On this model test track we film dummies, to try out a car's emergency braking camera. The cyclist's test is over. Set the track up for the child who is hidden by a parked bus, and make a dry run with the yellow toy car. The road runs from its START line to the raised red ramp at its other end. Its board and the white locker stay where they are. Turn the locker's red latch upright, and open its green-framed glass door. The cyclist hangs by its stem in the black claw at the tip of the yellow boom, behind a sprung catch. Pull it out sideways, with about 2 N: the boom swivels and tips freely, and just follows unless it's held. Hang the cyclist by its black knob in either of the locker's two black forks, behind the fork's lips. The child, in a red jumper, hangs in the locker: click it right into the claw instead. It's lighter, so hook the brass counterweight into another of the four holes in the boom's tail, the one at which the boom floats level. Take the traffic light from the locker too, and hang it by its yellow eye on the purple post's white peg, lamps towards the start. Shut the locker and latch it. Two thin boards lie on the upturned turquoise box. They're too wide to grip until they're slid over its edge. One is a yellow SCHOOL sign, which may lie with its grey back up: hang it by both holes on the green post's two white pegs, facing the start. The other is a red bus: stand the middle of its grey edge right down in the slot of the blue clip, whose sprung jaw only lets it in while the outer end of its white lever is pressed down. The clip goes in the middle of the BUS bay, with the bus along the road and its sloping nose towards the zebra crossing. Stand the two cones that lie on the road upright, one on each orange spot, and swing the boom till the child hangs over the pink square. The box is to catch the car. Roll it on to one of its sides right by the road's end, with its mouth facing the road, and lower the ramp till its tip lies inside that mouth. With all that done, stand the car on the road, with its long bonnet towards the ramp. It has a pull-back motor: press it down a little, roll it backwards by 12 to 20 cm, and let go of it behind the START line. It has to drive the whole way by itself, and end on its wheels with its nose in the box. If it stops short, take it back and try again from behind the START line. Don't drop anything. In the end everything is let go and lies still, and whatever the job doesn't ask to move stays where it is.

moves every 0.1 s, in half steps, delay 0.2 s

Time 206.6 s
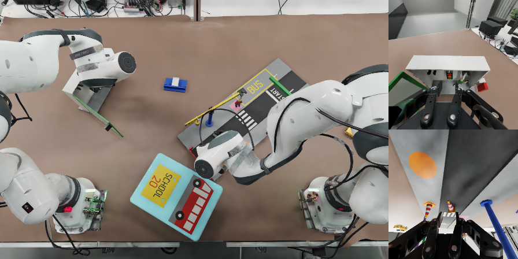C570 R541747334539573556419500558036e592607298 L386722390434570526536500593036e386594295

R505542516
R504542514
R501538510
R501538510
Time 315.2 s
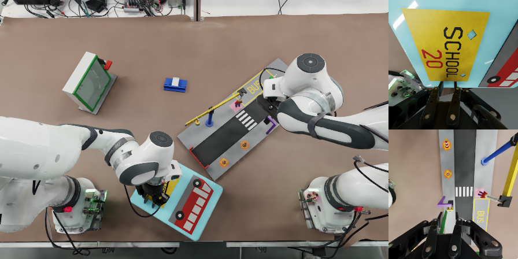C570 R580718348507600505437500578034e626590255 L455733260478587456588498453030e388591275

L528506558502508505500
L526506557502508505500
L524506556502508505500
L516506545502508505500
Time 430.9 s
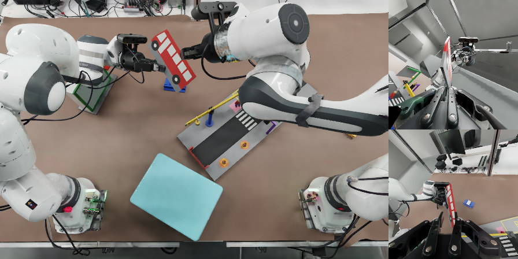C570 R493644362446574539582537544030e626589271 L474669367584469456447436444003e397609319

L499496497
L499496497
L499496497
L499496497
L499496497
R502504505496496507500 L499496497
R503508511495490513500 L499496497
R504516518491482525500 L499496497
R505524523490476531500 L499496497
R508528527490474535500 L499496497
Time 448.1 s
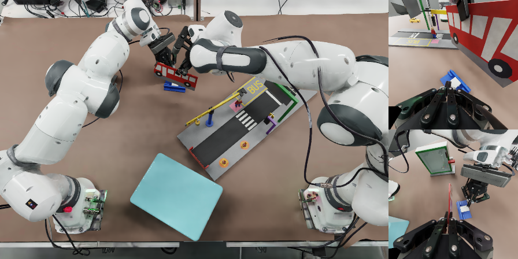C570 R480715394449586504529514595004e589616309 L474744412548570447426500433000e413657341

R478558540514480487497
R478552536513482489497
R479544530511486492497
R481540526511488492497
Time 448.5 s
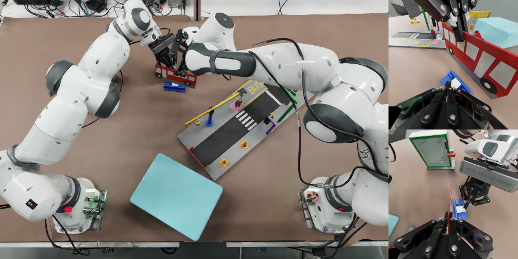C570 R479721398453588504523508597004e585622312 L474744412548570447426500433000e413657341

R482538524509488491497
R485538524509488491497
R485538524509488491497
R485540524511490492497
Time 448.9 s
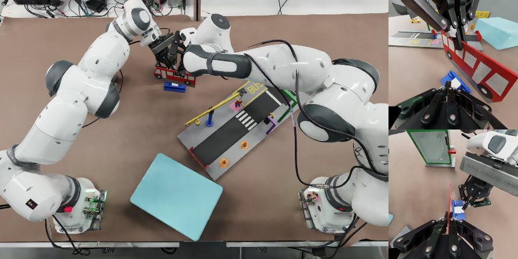C570 R479724399455589504520506598004e583625314 L474744412548570447426499433000e413657341

R485542524511490492497
R484536521508490493497
R485530519507492495497
R486526517506492497497
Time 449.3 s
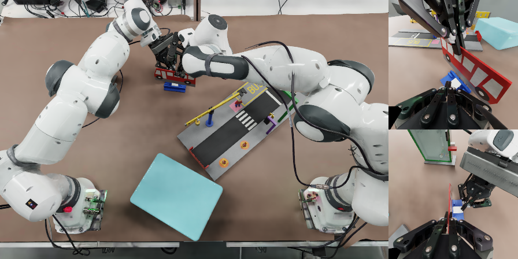C570 R478726400457590505518503598004e582627314 L475744412548570447426499433000e413657341

R487524516506494497497
R490522515506494497497
R490522515506494497497
R489520512505494496497
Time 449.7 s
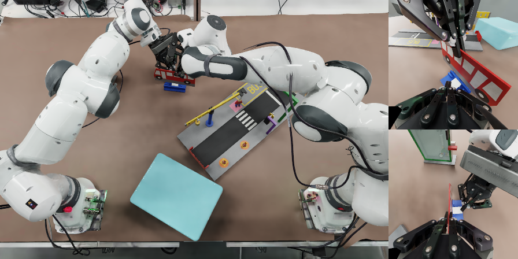C570 R478727401457590505517503598004e582629315 L475744412548570447426499433000e413657341

R491516509
R493508505
R496500503
R500496500
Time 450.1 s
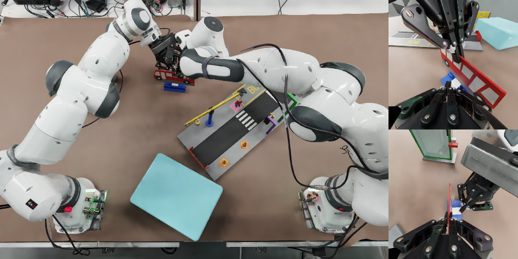C570 R476730402459591506515500599004e580631316 L475744412548569447426499433000e413657341

R504494497
R505494498
R505496496
R505498496
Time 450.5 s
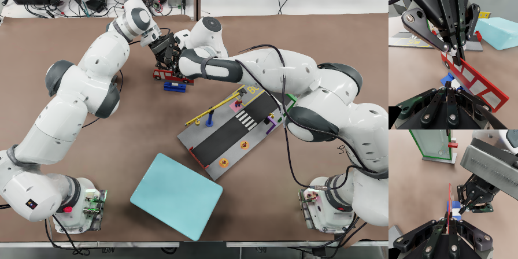C570 R476730403459591506514500599004e580632316 L475744412548569447426500432000e413657341

R505498496
R505496496
R505496496
R505496496
R505502496497500501497 L502512496
R504508497494500499497 L504526493
R503514499492500498497 L506538489
R501518503489500499497 L508550486
R498514508493500501497 L505544487
R493510512 L502540488
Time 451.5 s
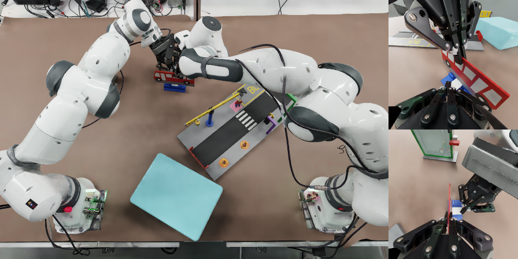C570 R477731401460592503513503599004e580632316 L476746412549569447427500432000e413658341

R488510514 L500534491
R486510513 L499524493
R485512510 L498518495
R487510511 L498514495
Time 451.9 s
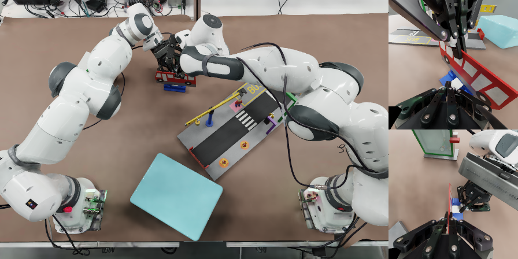C570 R478731401461592501513504599004e580633317 L476750411549569447427499432000e413660341

R489508508 L498514495
R493504505 L498518495
R497500501 L497522496
R499496497 L499526497
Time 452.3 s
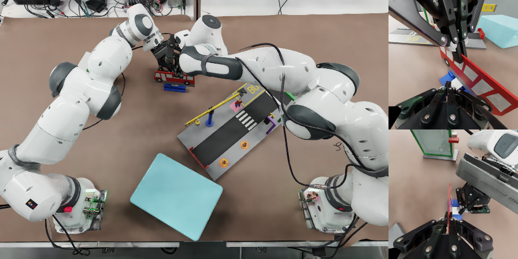C570 R477733403460591501513505599004e580635318 L476751411549569447427499432000e413660341

R500494496 L500526500
R502496496 L500528500
R502498496 L499530502
R505498496 L499534502
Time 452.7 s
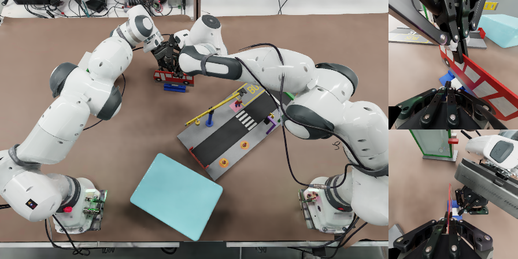C570 R476733403459591501513505599004e580636319 L476752411549569447427499431000e413661341

R505498496 L499538502
R505498496 L499536502
R505498496 L498532499
R505498496 L498528499
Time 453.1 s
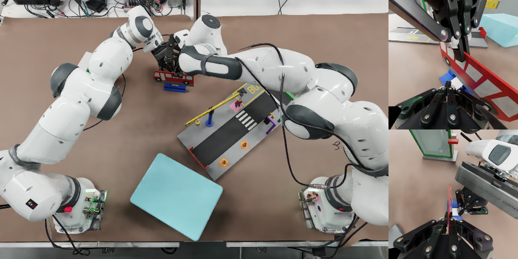C570 R476733403459591501514505599004e580636319 L477753411550569447428499431000e413662341

R505498496 L498526499
R505498496 L498524499
R505498496 L498524499
R505498496 L496522498
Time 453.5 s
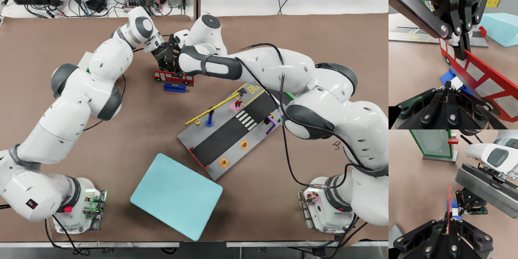C570 R476733403459591501514505599004e580636319 L477754411550569447428499431000e413663341

R505498496 L496518498
R504500497 L496512498
L495512497
L495510497
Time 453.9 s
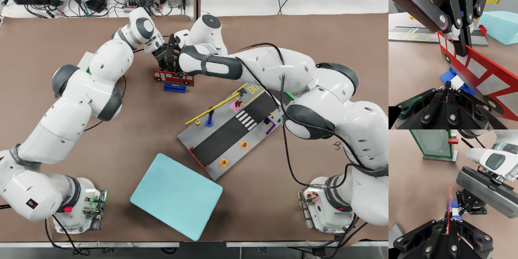C570 R476732403459591501514505599004e580635318 L477756412549569447427500432000e413664342

L495510497
L496510495
L494510494
L494510494
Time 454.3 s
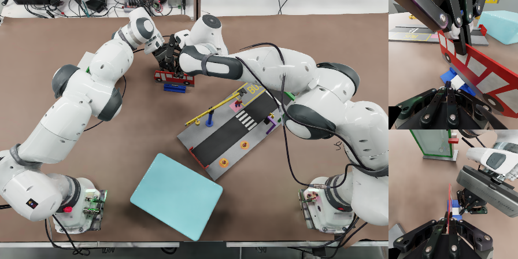C570 R477732402459591501514505599004e580635318 L477756412549569447427500432000e412665342

L494510494
L494510494
L494510494
R498500499 L494510494
R497502496 L494510494
R498502495 L494510494
R499504493 L494510494
R498504495 L494510494
R500502496 L494510494
R499502497 L494510494
R498504499 L494510494
R498506499 L494510494
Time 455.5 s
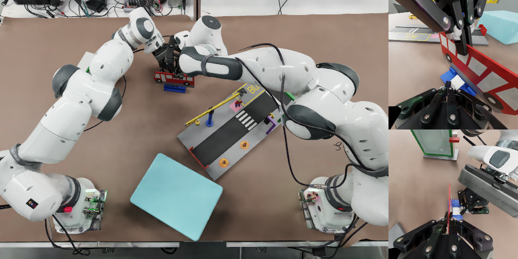C570 R477733402460592500513506599004e580635318 L477756412549569447427500432000e412665342

R498508499 L494510494
R499510502 L494510494
R499512502 L494510494
R498510504 L494510494
R496508503 L494510494
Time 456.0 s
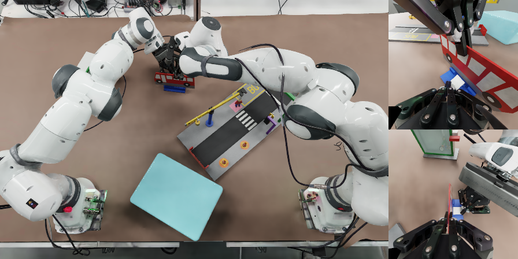C570 R477734401460592500514506599004e580635318 L477756412549569447427500432000e412665342

R495506502 L494510494
R494504499 L494510494
R495504497 L494510494
R494504494 L494510494
R496504495 L494510494
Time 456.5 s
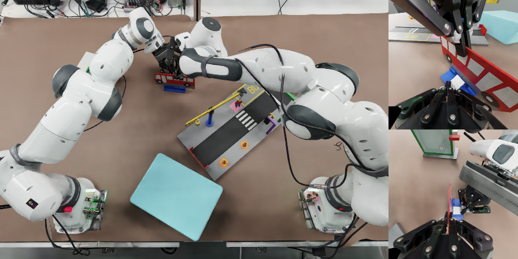C570 R477734401460592501514505599004e580635318 L477756412549569447427500432000e412665342

R496504495 L494510494
R496506495 L494510494
R495508497 L494510494
R496510498 L494510494
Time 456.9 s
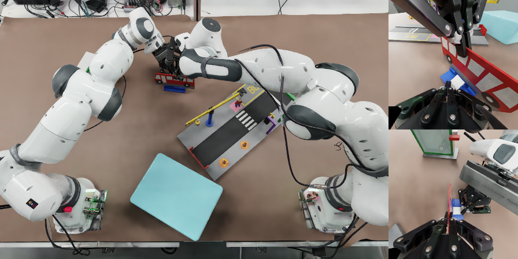C570 R477735401460592501514505599004e580635318 L477756412549569447427500432000e412665342

R496512498 L494510494
R496514498 L494510494
R496516498 L494510494
R495518497 L494510494
R494518499 L494510494
R494516499 L494510494
R494516499 L493510496
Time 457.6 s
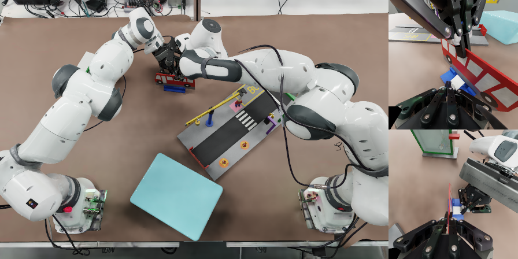C570 R477736401460592501514505599004e580635318 L477756412549569447427500432000e412665342

R494514499 L493510496
R494514499 L493510496
R494514499 L493510496
R494514499 L493510496
R493512501 L493510496
R493508501 L493510496
R495502502 L495510497
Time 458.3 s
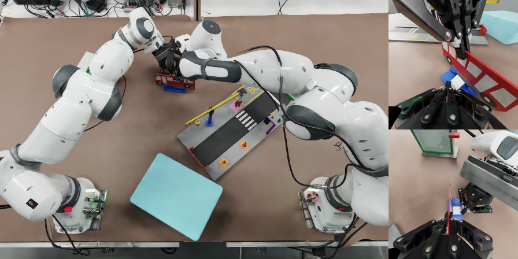C570 R477737401460592502514505599004e580635318 L477756412549569447427500432000e412665342

R495498502 L495510497
R495496502 L495510497
R495496502 L495510497
R495496502 L495510497
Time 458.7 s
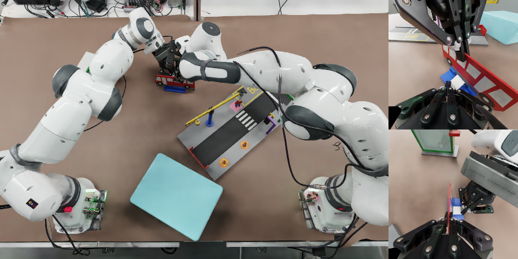C570 R477738401460592502514504599004e579636318 L477756412549569447427500432000e412665342

R495496502 L495510497
R496496503 L495510497
R499496502 L495510497
L495510497
L495510497
L495510497
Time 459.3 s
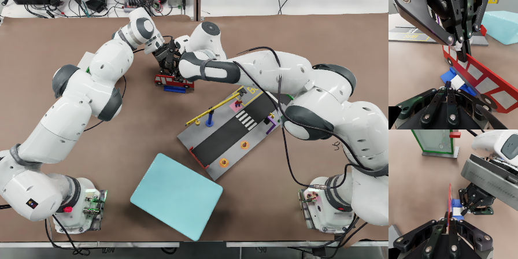C570 R476738401459591501514505599004e579636318 L477756412549569447427500432000e412665342

L495510497
L495510497
L495510497
R500504500 L495510497
R502506501 L495510497
R502510501 L495510497
R502512501 L495510497
R500514500 L495510497
R500516500 L495510497
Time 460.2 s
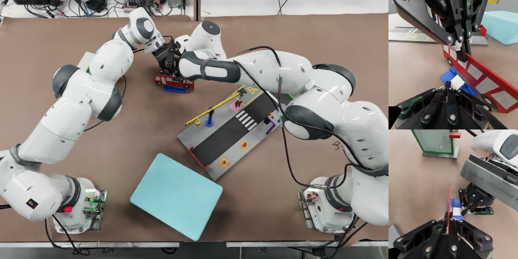C570 R476738401459591501513505599004e579636319 L477756412549569447427500432000e412665342

R500514500 L495510497
R500510500 L495510497
R500510500 L495510497
R500510500 L495510497
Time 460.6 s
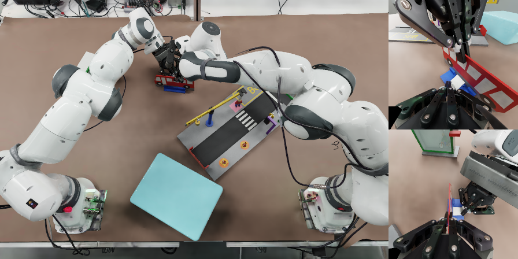C570 R476739401459591501513505599004e579637319 L477756412549569447427500432000e412665342

R500510500 L495510497
R500510500 L495510497
R500510500 L495510497
R499510502 L495510497
R499510502 L495510497
R500510500 L495510497
R500508500 L495510497
R502508501 L495510497
R502508501 L495510497
R502508501 L495510497
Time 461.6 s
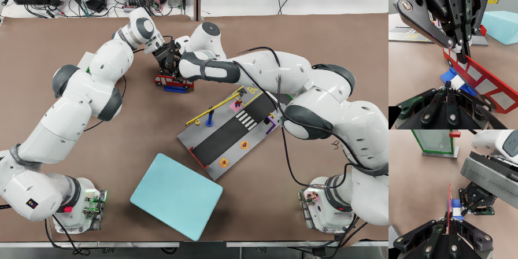C570 R476739401459591501513505599004e579637319 L477755411549569447426501432000e412664342

R502508501 L494502494
R502508501 L495496493
R502508501 L494488490
R502508501 L493480487
R502508501 L494474485
R502508501 L492466485
R502508501 L482446495
R502508501 L469428506
R502508501 L460420515
R502508501 L453418520
R502508501 L460430510
R502508501 L470444502
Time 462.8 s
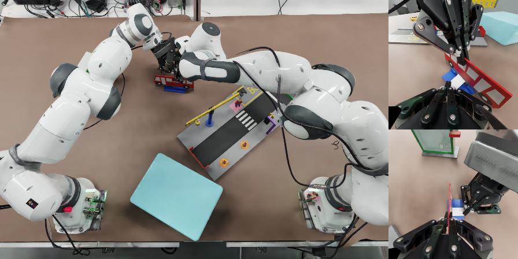C570 R476739401459591501513505599004e579637319 L475750414550569448427502432000e411663342

R502508501 L481458494497502505500
R502508501 L486466488497504505500
R502508501 L489468487497504505500
R502508501 L488468489497504505500
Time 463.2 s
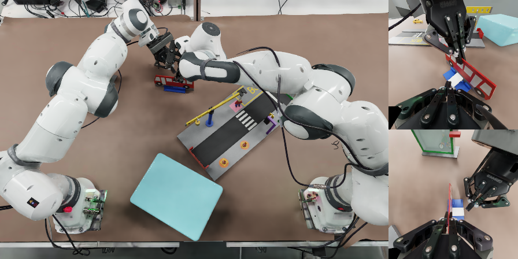C570 R476739401459591501513505599004e579637319 L473747416551569448427503432000e410661343

R502508501 L489470492
R502508501 L492476493
R502508501 L496484495
R502508501 L498496495
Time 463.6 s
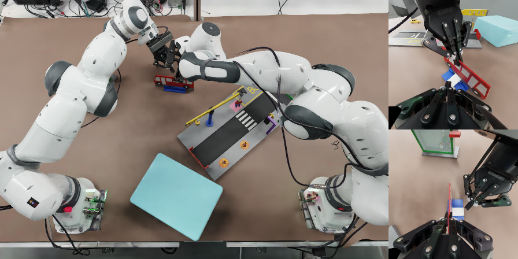C570 R476739401459591501513505599004e579637319 L472743415548570447425501434000e409660343

R502508501 L498504495
R502508501 L498508495
R502508501 L500506496
R502508501
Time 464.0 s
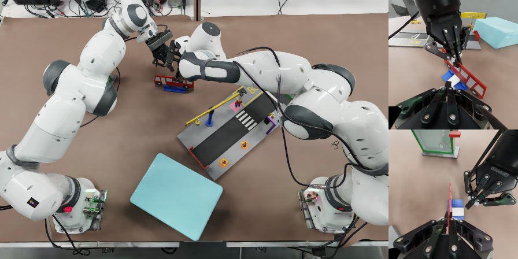C570 R476739401459591501513505599004e579637319 L471743415548569446426500433000e409659343

R502508501 L504498500
R502508501 L505496503
R502508501 L503498504
R502508501 L502500505
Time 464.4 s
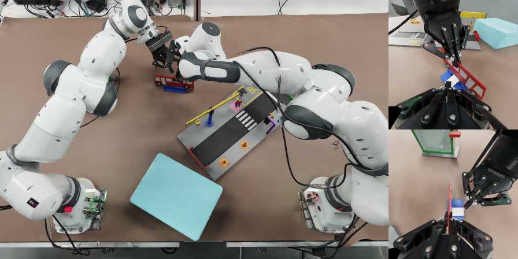C570 R476739401459591501513505599004e579637319 L471743414548569446426499433000e410659343

R502508501 L500502504
R502508501 L500504504
R502508501 L500504504
R502504501 L501502503
R502498501
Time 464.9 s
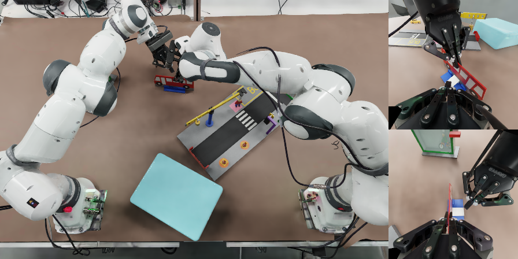C570 R476739401459591501513505599004e579637319 L471743414548569446426499433000e410658342

R502494501
R500488500
R500484500
R500478500
R500478500
R500478500
R500478500
R500478500
R502480501
R502480501
R504482502
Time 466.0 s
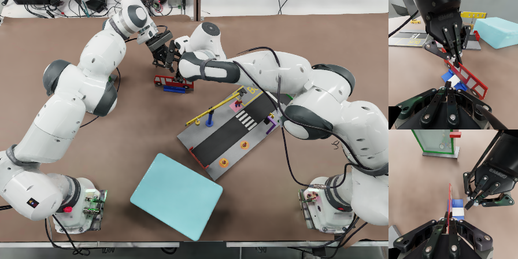C570 R476738401459591501513505599004e579637319 L471743415548569447426500433000e410658342

R506486501
R506490501
R507494499
R507498499
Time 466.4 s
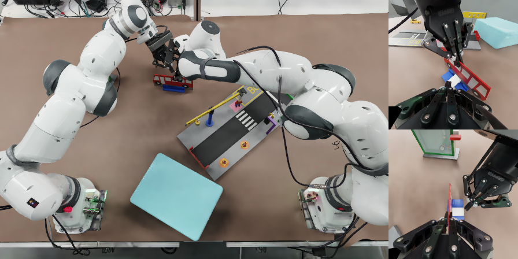C570 R475736401459591501513505599004e579636319 L471743415548569447426500433000e410658342

R507502499
R507502499
R505504498
R504502497
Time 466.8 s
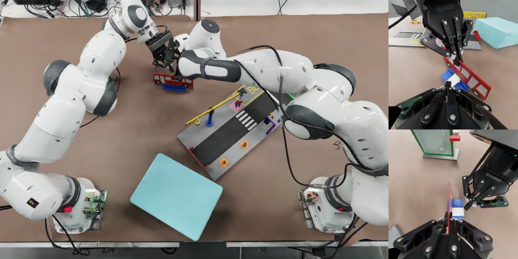C570 R475736401459591501514505599004e580636319 L471743415548569447426500433000e410658342

R502502496
R502500496
hold
hold
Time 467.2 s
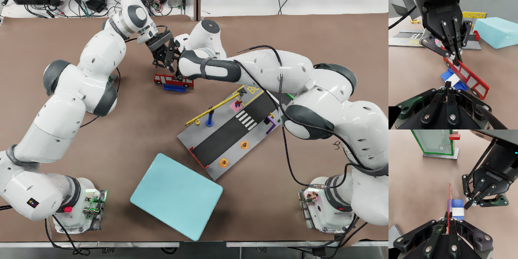C570 R476736401459591501514505599004e580636319 L471743415548569447426500433000e410658342

hold
hold
hold
hold
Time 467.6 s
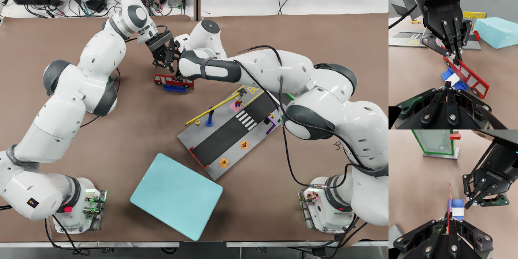C570 R476736401460591501513505599004e580635318 L471743415548569447426500433000e410658342

hold
R499482502
R499462502
R523452503500494500497
R546448503500488500497
R575464504498480499497
R596478507497474501497
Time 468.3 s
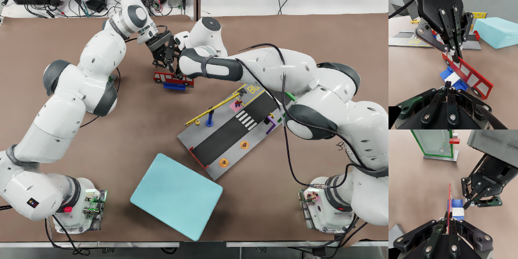C570 R477731402459591502513504599004e582632318 L471743415548569447426500433000e410658342

R582490504496476500497
R581496501495476502497
R577496496495474504497
R558496493497476505497
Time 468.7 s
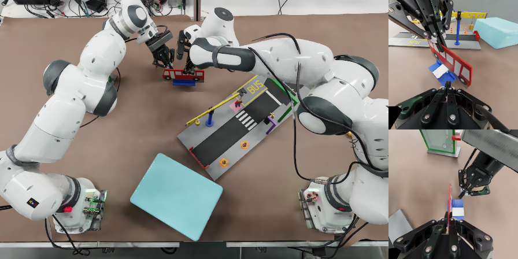C570 R491728405462592498504504600004e587626319 L471743415548569447426500433000e410658342

R565494494496474507497
R570490497496474507497
R557488497494478506497
R564488500494476506497
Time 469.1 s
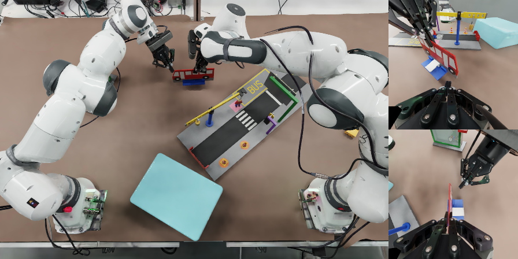C570 R502729406463593494493503600004e593622320 L471743415548569447426500433000e410658342

R568486501496474507497
R555488500496478507497
R564488500496476507497
R570488502498474508497
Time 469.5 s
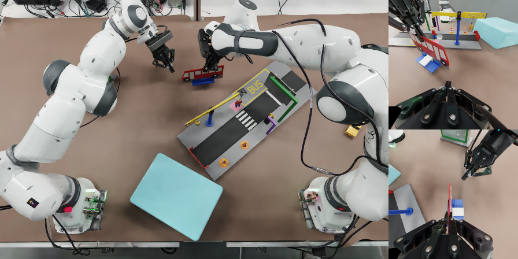C570 R514729407464593490483505598004e598620322 L471743415548569447426500433000e410658342

R556488501498478508497
R564488503498476508497
R569488503496474507497
R555488503496478507497
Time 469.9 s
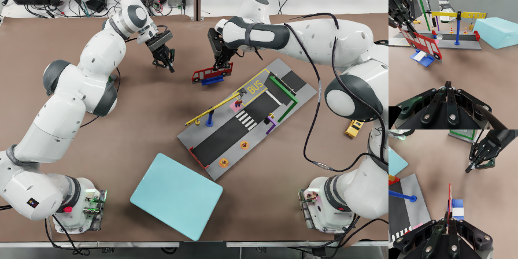C570 R524729408465592486474505596004e603617323 L471743415548569447426500433000e410658342

R562488507499476506497
R569488508499474506497
R557488504499476506497
R563488505499476506497
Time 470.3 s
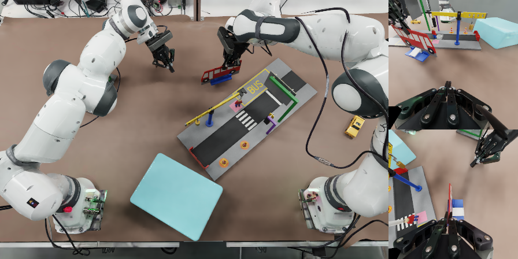C570 R535728409466592481464506593004e607616324 L471743415548569447426500433000e410658342

R570488509499474506497
R556488506499478506497
R564488508499476506497
R570488509499474506497
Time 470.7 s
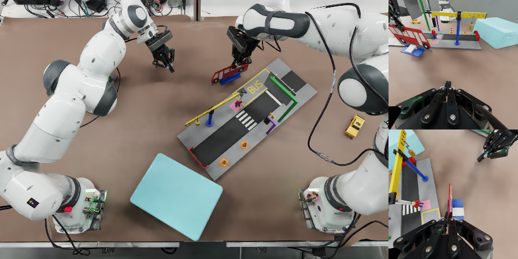C570 R547728411468592478455506589004e611615325 L471743415548569447426500433000e410658342

R555488507499476506497
R562488507498476508497
R570488506498476508497
R552490505498480508497
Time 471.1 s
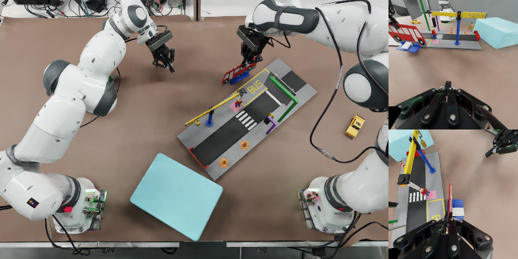C570 R558728412471592474447507584004e614615326 L471743415548569447426500433000e410658342

R553492495501482507497
R554494484501482507497
R552498467499486506497
R551498457499488506497
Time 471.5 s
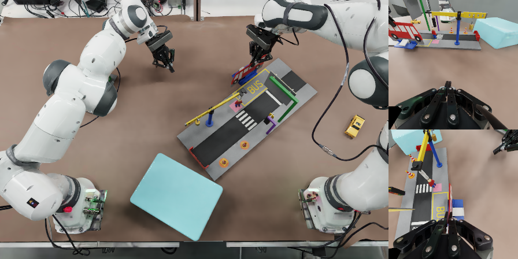C570 R567729412472592472440506580004e618614326 L471743415548569447426500433000e410658342

R534494466499492506497
R527494467502494505497
R520494472503494506497
R518496476503494506497
